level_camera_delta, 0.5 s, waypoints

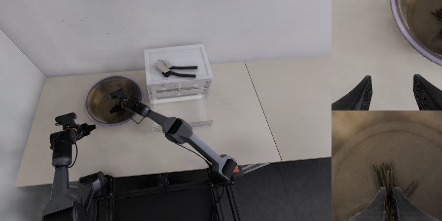R -290 927 517, -50 77 40, 76 17 63, 7. L -414 789 307, -19 86 48, 94 2 35, 46. Camera 988, -2 89 46, 100 2 0

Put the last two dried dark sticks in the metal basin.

R487504503508494503493 L500500500500500500501
